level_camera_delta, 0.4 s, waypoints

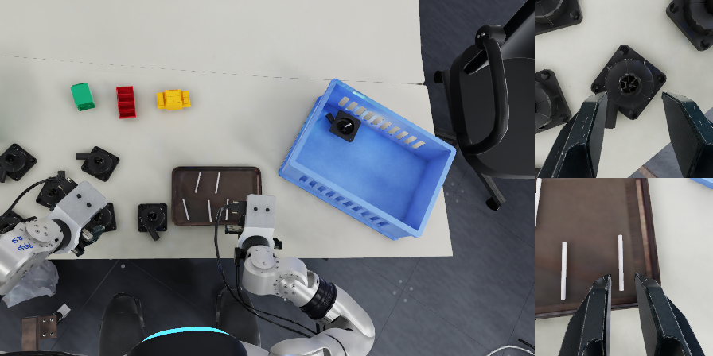R 123 835 104, 2 79 61, 100 0 -4, 16. L -163 811 86, 29 91 30, 76 -3 -65, 39. Camera 860, 18 96 21, 98 -18 0

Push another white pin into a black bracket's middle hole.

R501516506500500500499 L504519507501500501502
